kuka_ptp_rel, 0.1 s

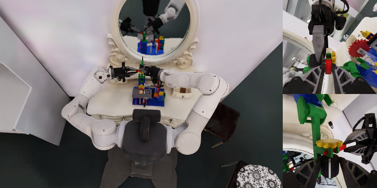R joints 42 -67 -65 -105 -30 19 -22, 522 35 288, 53 78 -33, -66 62 42, 36. L joints 39 -34 -37 -86 -17 -41 -38, 499 85 270, 25 -96 -15, -50 1 -87, 12. Camera -199 12 1242, 47 2 -88, 6 -100 1

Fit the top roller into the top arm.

R: GRIP(29.7)
L: PTP_REL {A1 0.04, A2 0.04, A3 -0.02, A4 -0.15, A5 0.08, A6 0.12, A7 0.08}
L: GRIP(21.9)
